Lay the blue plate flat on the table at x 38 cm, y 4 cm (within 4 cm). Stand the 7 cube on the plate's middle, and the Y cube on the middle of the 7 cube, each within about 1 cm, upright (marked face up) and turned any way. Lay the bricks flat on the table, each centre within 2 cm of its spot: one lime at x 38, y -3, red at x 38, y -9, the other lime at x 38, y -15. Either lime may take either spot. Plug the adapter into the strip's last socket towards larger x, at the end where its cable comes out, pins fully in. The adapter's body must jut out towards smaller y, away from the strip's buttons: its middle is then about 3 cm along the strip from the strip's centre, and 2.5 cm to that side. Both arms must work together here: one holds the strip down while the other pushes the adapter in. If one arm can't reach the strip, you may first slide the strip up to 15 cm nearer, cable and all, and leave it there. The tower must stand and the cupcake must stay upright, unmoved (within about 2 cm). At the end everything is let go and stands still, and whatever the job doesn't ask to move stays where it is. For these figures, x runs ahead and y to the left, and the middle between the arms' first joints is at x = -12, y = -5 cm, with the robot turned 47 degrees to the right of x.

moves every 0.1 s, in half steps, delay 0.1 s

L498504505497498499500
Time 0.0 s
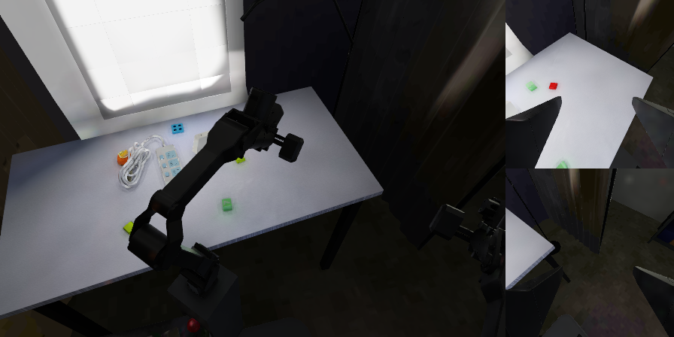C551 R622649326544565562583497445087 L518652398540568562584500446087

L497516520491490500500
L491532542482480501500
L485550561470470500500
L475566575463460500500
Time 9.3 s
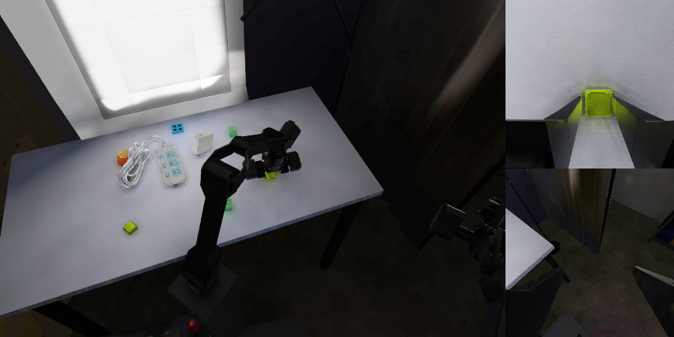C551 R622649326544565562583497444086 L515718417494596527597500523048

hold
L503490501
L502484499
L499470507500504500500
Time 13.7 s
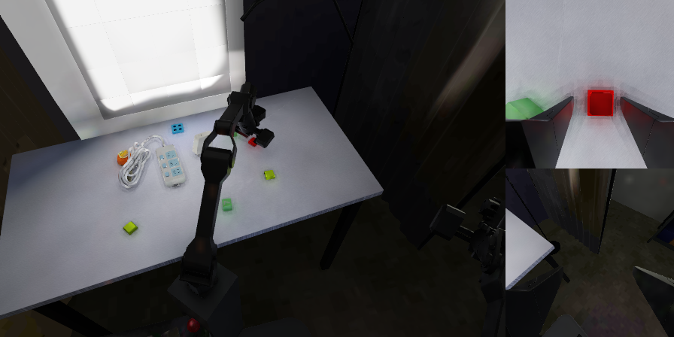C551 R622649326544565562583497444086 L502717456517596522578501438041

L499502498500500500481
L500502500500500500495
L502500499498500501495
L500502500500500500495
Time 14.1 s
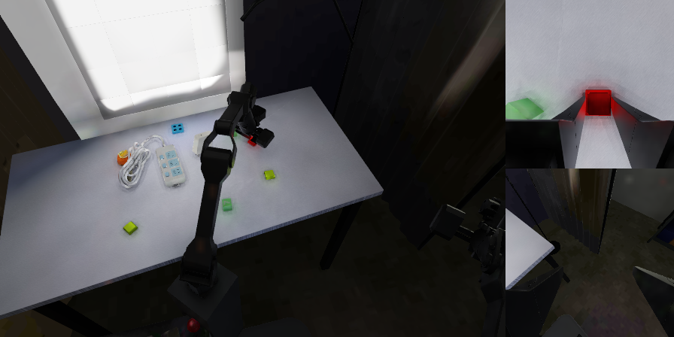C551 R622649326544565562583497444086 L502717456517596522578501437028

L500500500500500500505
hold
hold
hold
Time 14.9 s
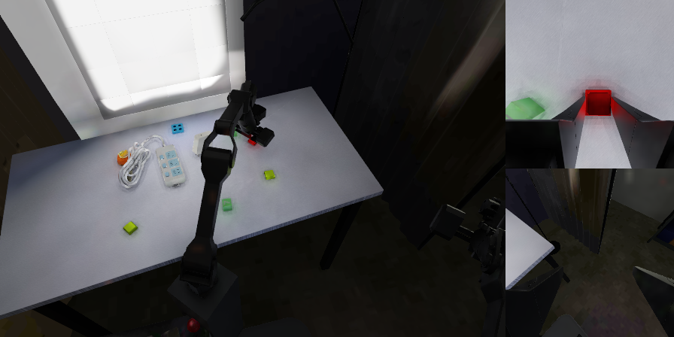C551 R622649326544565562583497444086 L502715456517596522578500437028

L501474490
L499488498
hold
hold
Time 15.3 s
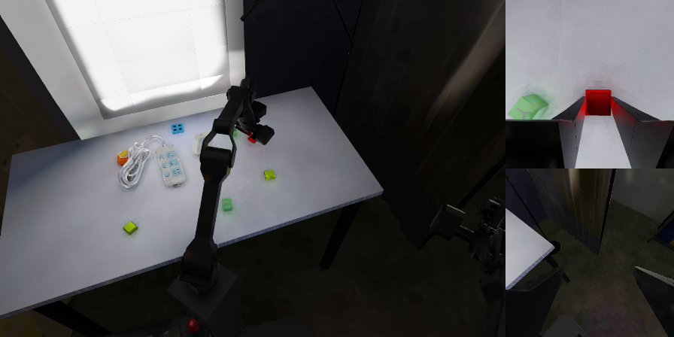C551 R622649326544565562583497444086 L502711455518596522576501435028

L501498497500502500500
L501498486498508501500
L503496473499514503500
L503494460499522503500
L502494449501526502500
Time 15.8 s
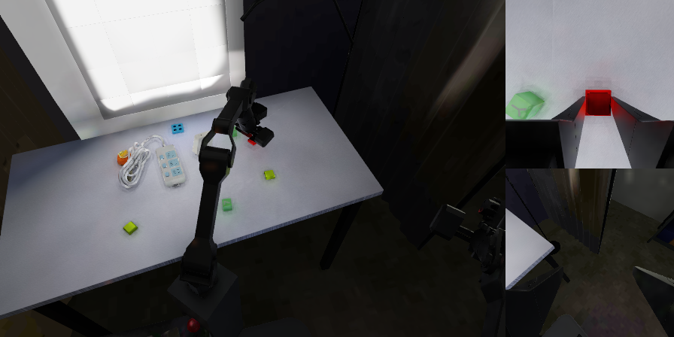C551 R622649326544565562583497444086 L503711451518596519572501430028

L501496436500532500500
L501496427498534501500
L499500419499536503500
L499502414501536502500
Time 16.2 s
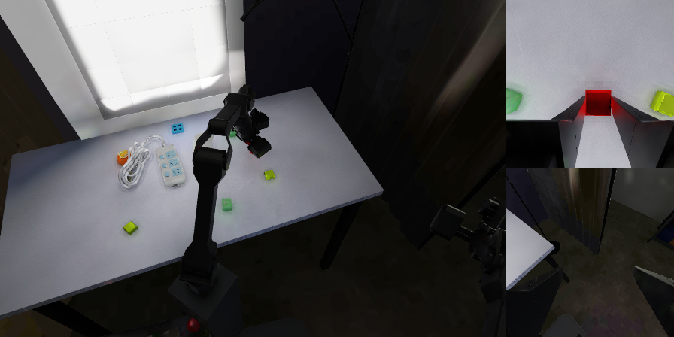C551 R622649326544565562583497444086 L503710434522597513552500415028

L499506414500534500500
L498506417502532499500
L494508423501528497500
L497508436501524497500
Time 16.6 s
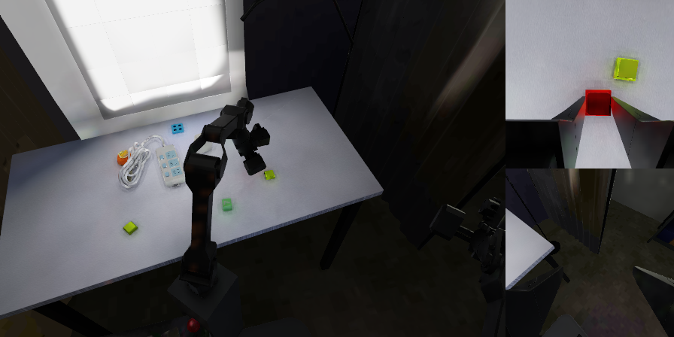C551 R622649326544565562583497444086 L502711417525596509531500405028

L498506451502518499500
L499504469500510500500
L500500488
hold
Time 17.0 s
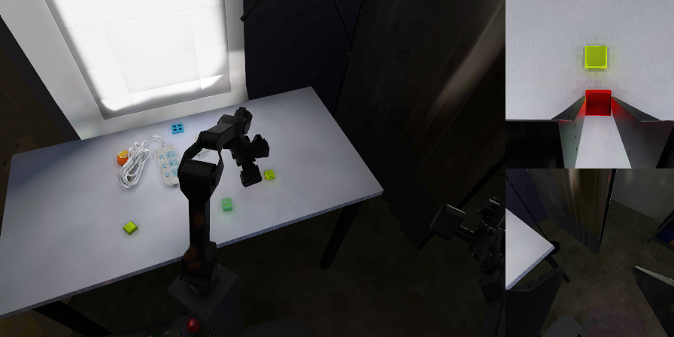C551 R622649326544565562583497444086 L502712410527596507523500403028

hold
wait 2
L498510501
L498534501
L500542500
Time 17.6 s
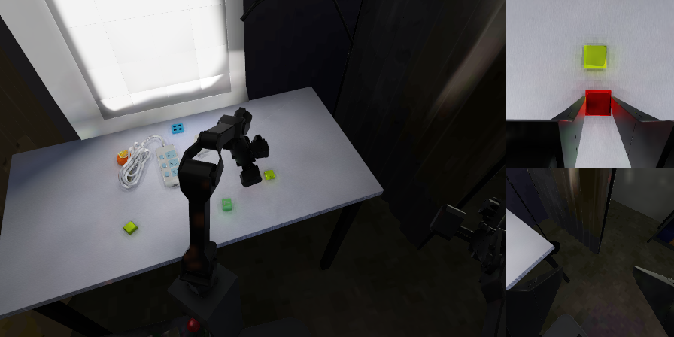C551 R622649326544565562583497444086 L502714410527596507523500403028

L501526497
L502504499
hold
hold
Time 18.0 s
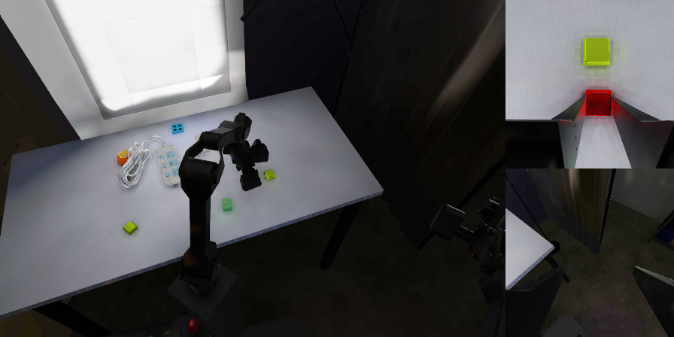C551 R622649326544565562583497444086 L502717410527596507523500403028

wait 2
L500500500500500500529
L498500501500500500529
L500502500500500500518
hold
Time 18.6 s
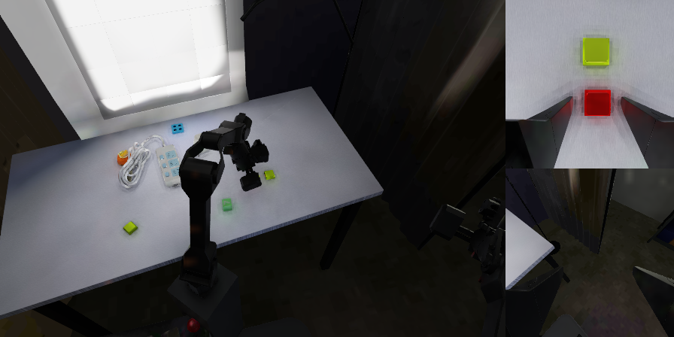C551 R622649326544565562583497444086 L502717410527596506523500403057

L500492500
L500484500
L495472503500498500500
L488466502500494500500
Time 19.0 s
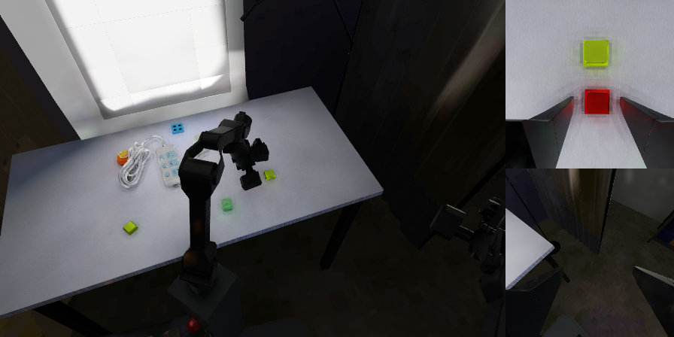C551 R622649326544565562583497444086 L502715410527596506523500403056

L466452505500484500500
L451444506498474501500
L442438507496470502500
L441438505496472502500
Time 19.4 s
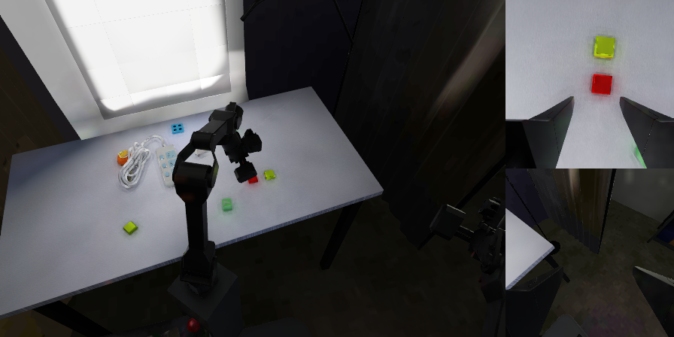C551 R622649326544565562583497444086 L495705411525596509535499406056

L465462503498484501500
L489486501
hold
hold
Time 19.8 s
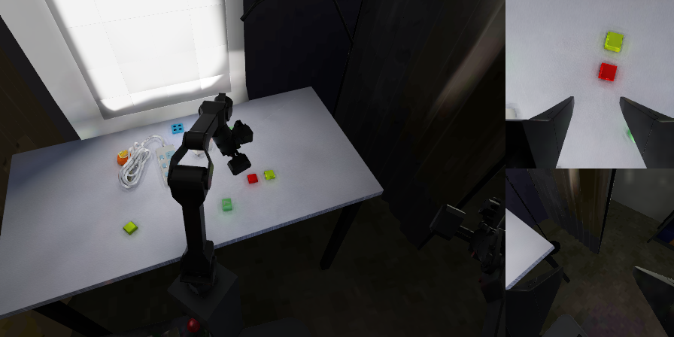C551 R622649326544565562583497444086 L489699412524597510544498410056

hold
L492502502500496500500
L469504501498484501500
L435508501496468502500
L403510498496450502500
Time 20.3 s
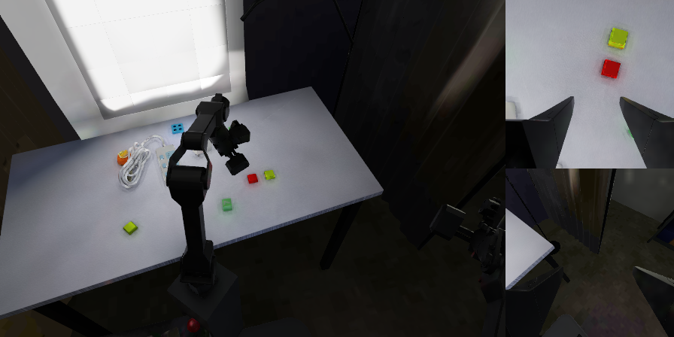C551 R622649326544565562583497444086 L483700412522597511553498415056

L381512490495438503500
L362516477493426504500
L349518462492418502500
L342520445494412501500
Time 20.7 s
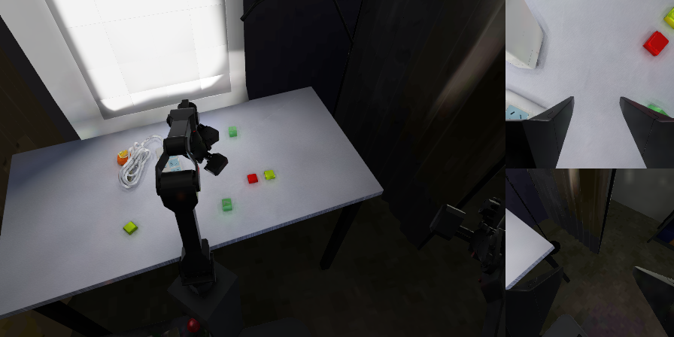C551 R622649326544565562583497444086 L456703409512598516587497452056

L344520428494408501500
L354522411494406501500
L366522400496406500500
L383522391496408500500
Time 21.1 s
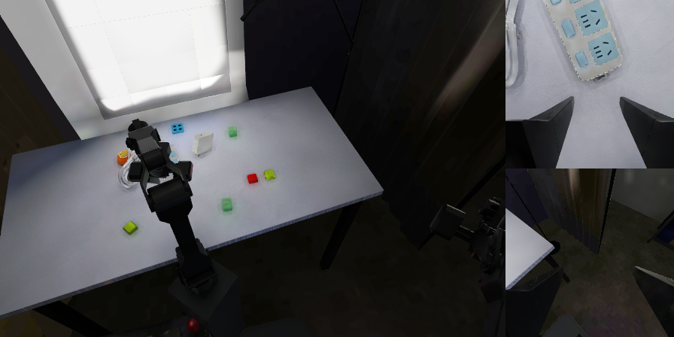C551 R622649326544565562583497444086 L426707393501599516599497515056

L402520387496412502500
L422518395496422502500
L440516403498432501500
L458512418498444501500
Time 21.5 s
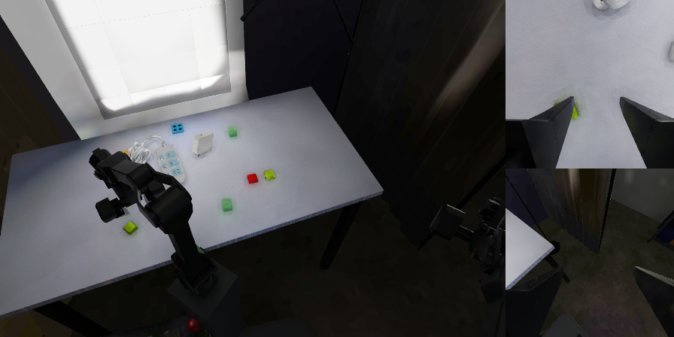C551 R622649326544565562583497444086 L409711372492599511576499565056

L473510437498458501500
L484506463500476500500
L496504484500490500500
hold
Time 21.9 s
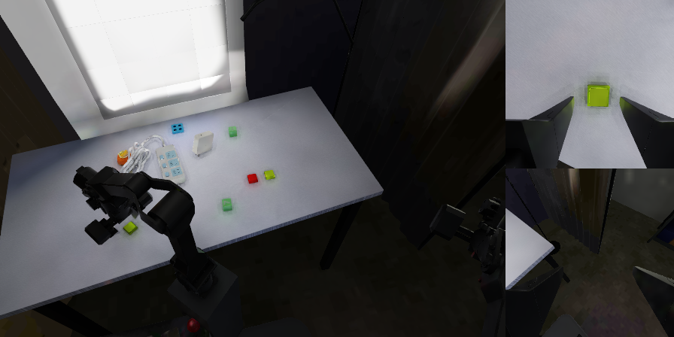C551 R622649326544565562583497444086 L405712363489599508561500579056

hold
hold
hold
L498512501
L497536504500504500500
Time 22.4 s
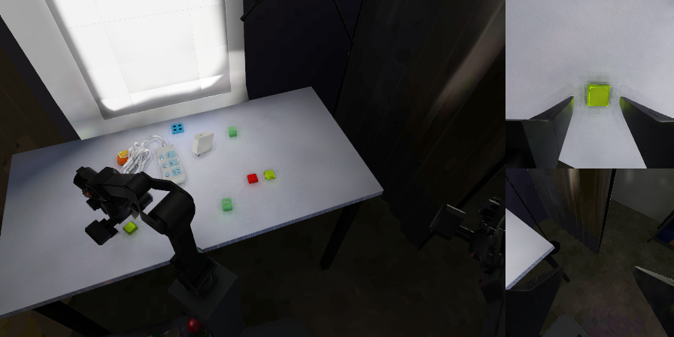C551 R622649326544565562583497444086 L405713363489599508561500579056

L497544504
L501526502
L500506500
hold
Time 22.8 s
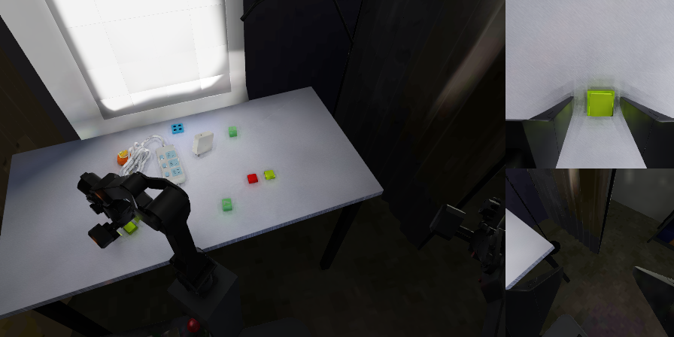C551 R622649326544565562583497444086 L405718364489599509563500578056

hold
hold
L500500500500500500466
L500498500500500500466
L500500500500500500482
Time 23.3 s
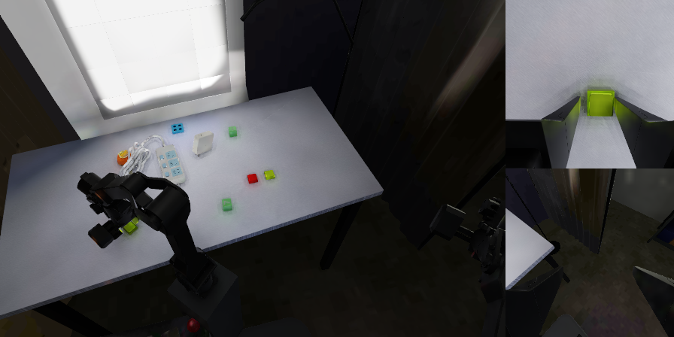C551 R622649326544565562583497444086 L405718364489599508563500578028

L500500500500500500495
L500500500500500500495
L500500500500500500495
L500492500500500500505
L502486499
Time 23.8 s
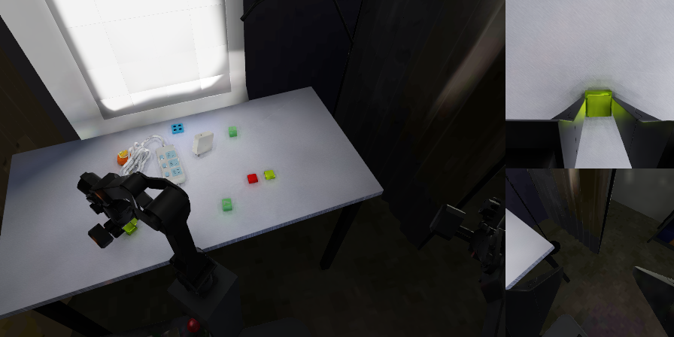C551 R622649326544565562583497444086 L405718364489599508563500578028

L502472504500504500500
L504466507500506500500
L510452522500516500500
L516442533500524500500
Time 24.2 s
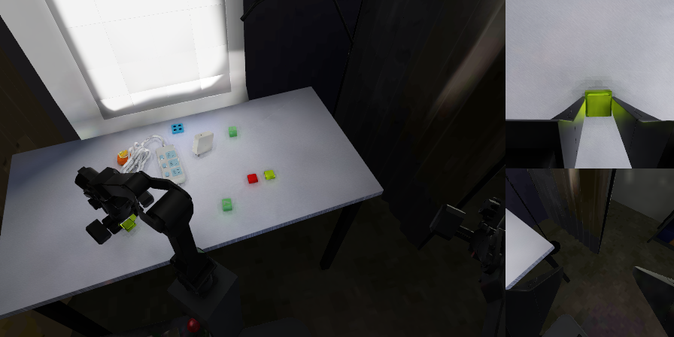C551 R622649326544565562583497444086 L406711365490599509566500575028

L520436537500530500500
L521438534498530501500
L523440533497528499500
L524438535497528499500
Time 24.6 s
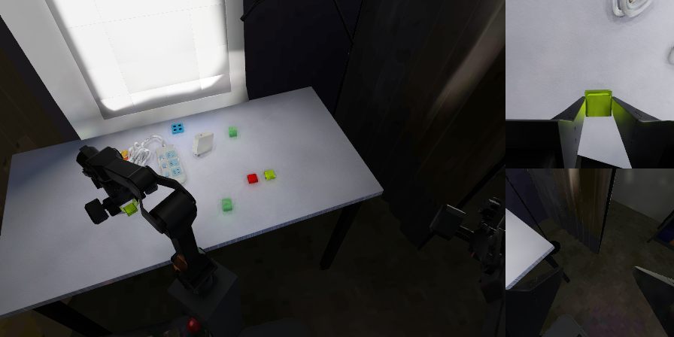C551 R622649326544565562583497444086 L410699373492599510580500560028

L514462522500516500500
L504488507500506500500
hold
hold
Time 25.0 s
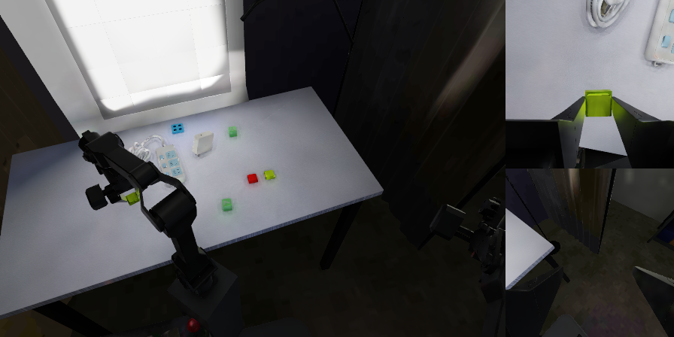C551 R622649326544565562583497444086 L412694375493599510584500554028

hold
L507502508501506502500
L517506527501520502500
L539514550499544498500
L560522572497564499500
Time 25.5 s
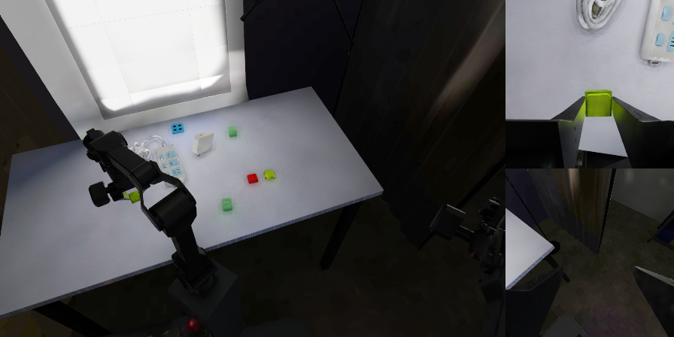C551 R622649326544565562583497444086 L414695379494599511589500545028

L584528586498580501500
L606532595498592501500
L627536590500602500500
L644538581500606500500
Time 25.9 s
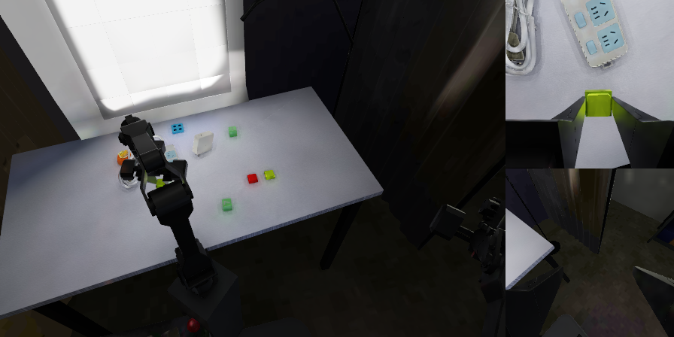C551 R622649326544565562583497444086 L433701395501599511599500489028

L655540566500606500500
L658540548502604499500
L654538532503598501500
L641534516502588499500
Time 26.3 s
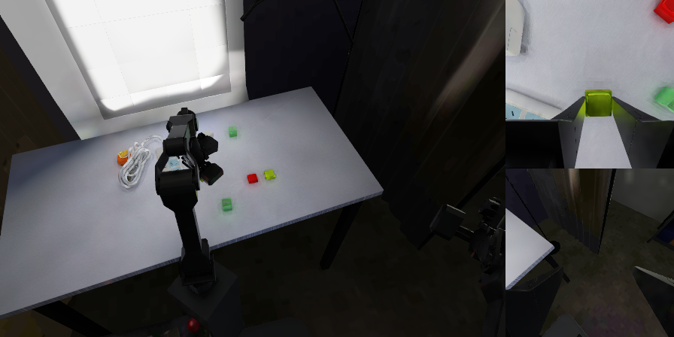C551 R622649326544565562583497444086 L468710407510599507559500420028

L618530504502572499500
L589522497502554499500
L554514495502532499500
L521506497500512500500
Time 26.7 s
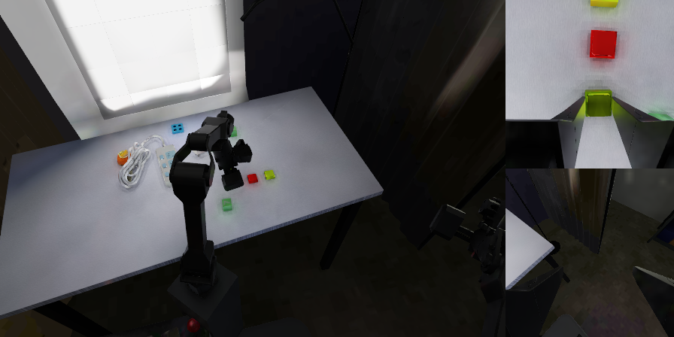C551 R622649326544565562583497444086 L485714407513599504526500403028

hold
hold
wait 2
L499508498
L500518500
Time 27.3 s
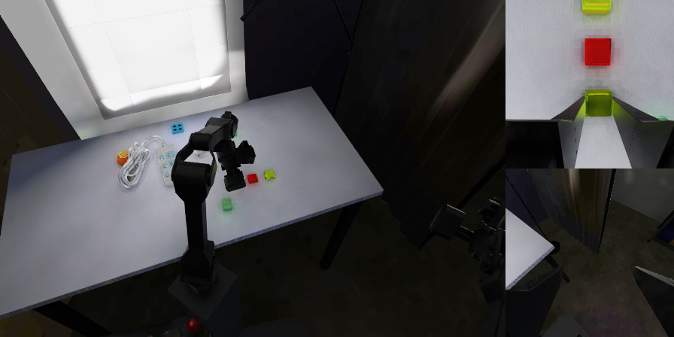C551 R622649326544565562583497444086 L487715406514599503523500403028

L500522500
L500514500
hold
hold
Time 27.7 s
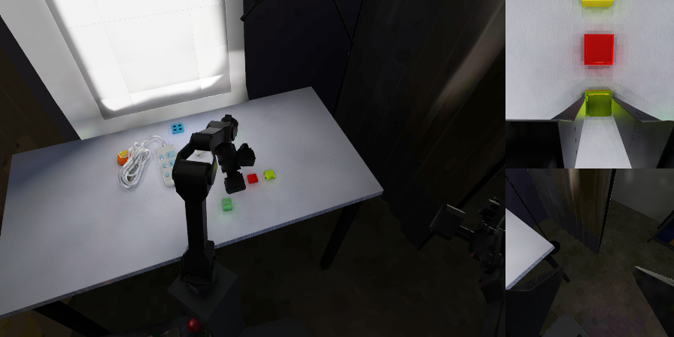C551 R622649326544565562583497444086 L487718406514599503523500403028

hold
hold
L500500500500500500540
L500498500500500500540
L500498500500500500534
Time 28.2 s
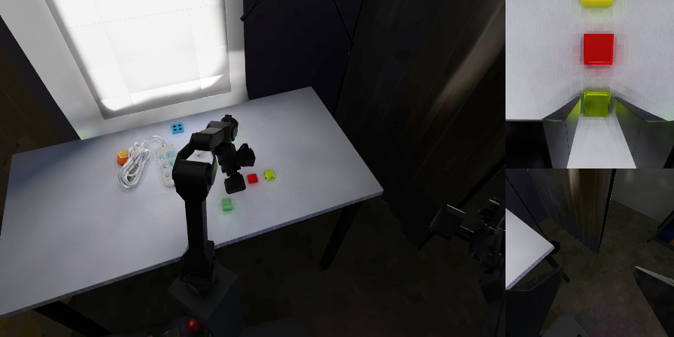C551 R622649326544565562583497444086 L487718406514599503523500403062

L500500500500500500512
L500492500
L500482500
L498470508502496499500
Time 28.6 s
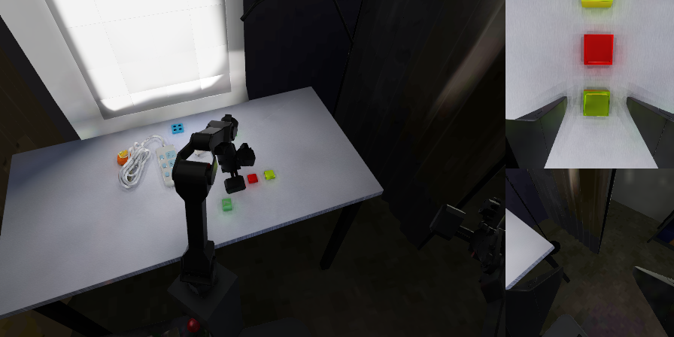C551 R622649326544565562583497444086 L487716406514599503523500403073

L494464515502492499500
L486448533504482500500
L480438547506474499500
L475434555506470499500
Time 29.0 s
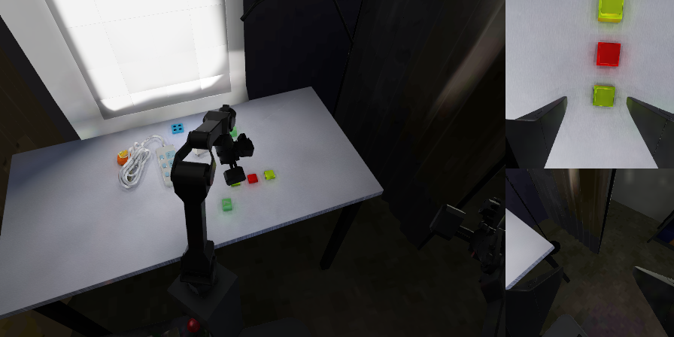C551 R622649326544565562583497444086 L485708411514599507531502405073

L474434553506470499500
L473432551507470501500
L471432552509470500500
L469434551508470498500
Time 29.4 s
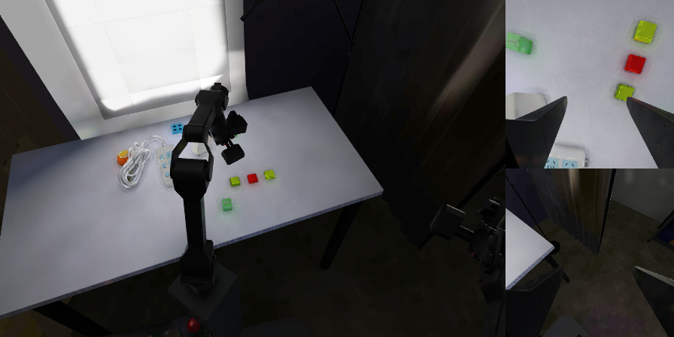C551 R622649326544565562583497444086 L480695423511598514550507414073

L469434551507470496500
L467434548507470496500
L469434547508470498500
L480462527504482500500
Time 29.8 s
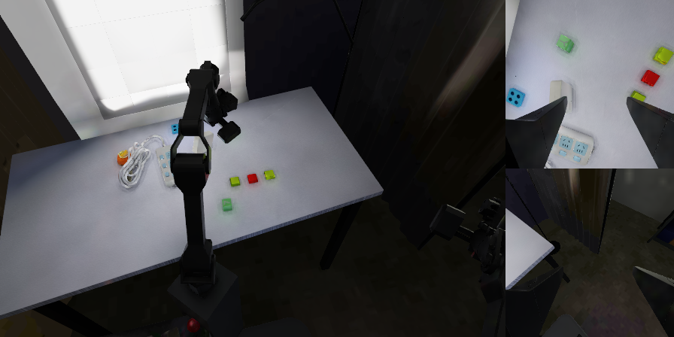C551 R622649326544565562583497444086 L474682434509597522567510427073

L493488508
hold
hold
L495504507502496499500
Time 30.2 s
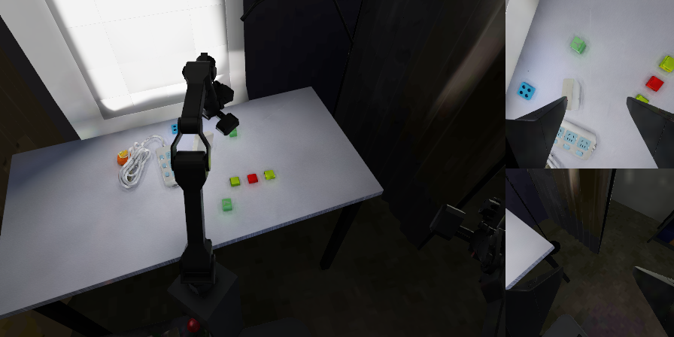C551 R622649326544565562583497444086 L472679436507597523571511431073

L479516532505482497500
L454532562509464495500
L431550583514448492500
L411558596519438489500
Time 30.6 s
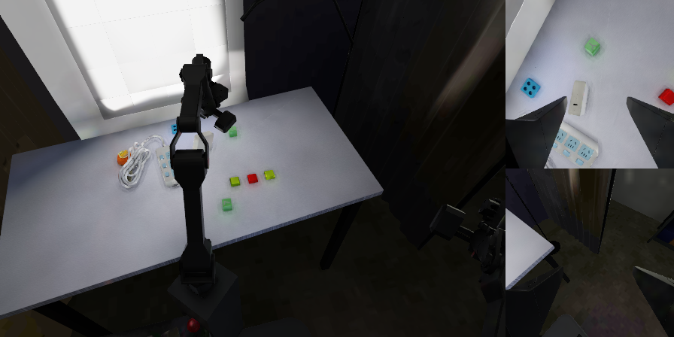C551 R622649326544565562583497444086 L464685447505595530584512448073

L395566601523430488500
L386568596525428487500
L382566585526430486500
L387562569527436483500
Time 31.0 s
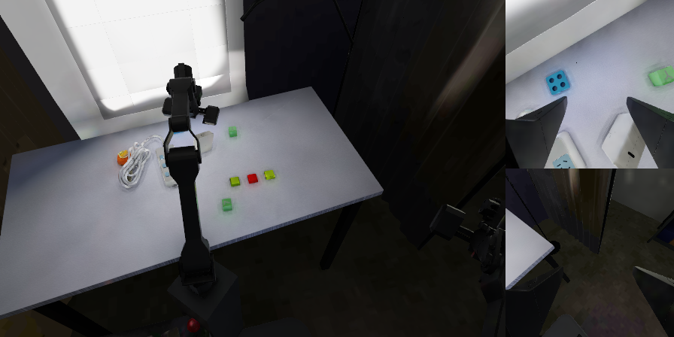C551 R622649326544565562583497444086 L442700466493589545599509496073

L401554552524446485500
L423542538518458488500
L452524521512474493500
L480508509505490497500
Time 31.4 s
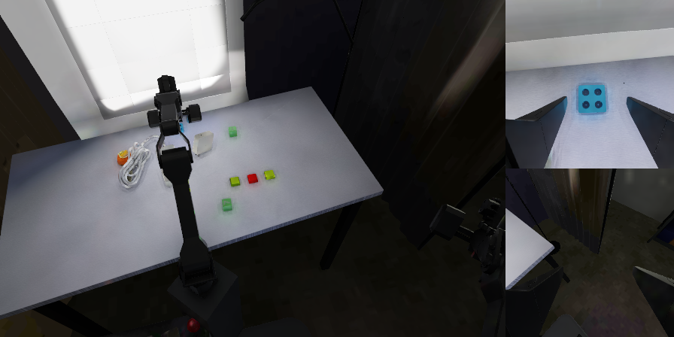C551 R622649326544565562583497444086 L426708474485584553597501526073

L496500502
hold
hold
hold
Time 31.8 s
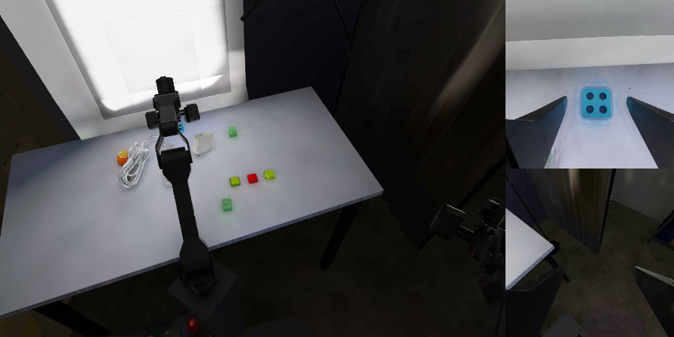C551 R622649326544565562583497444086 L425708475484583553596500528073

hold
L497518504500496500500
L497546511500488500500
L497556511500486500500
L497534504499490498500
L498508501
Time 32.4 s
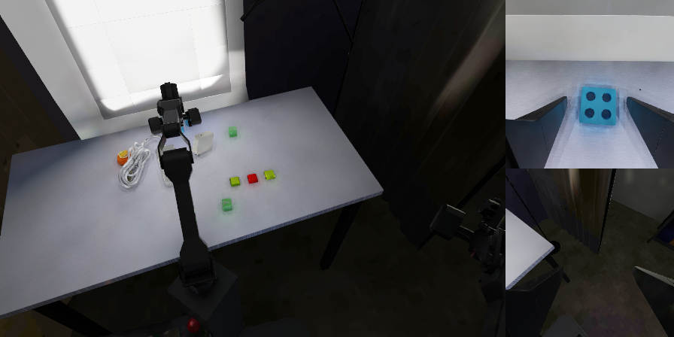C551 R622649326544565562583497444086 L424716476481583552594500535073

hold
hold
hold
hold
L500500500500500500462
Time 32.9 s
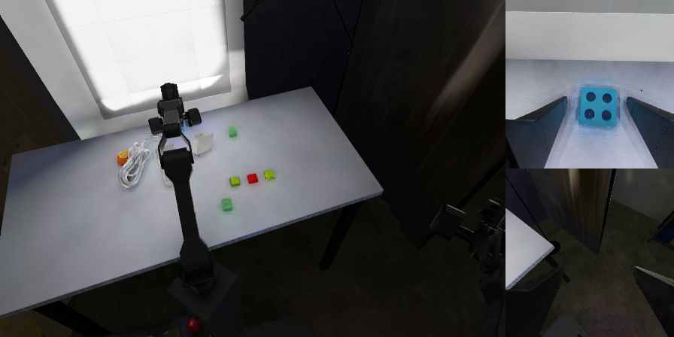C551 R622649326544565562583497444086 L424716476481583552594500535073

L500498500501500502462
L500500500500500500477
L500500500500500500495
L501498502500500500495
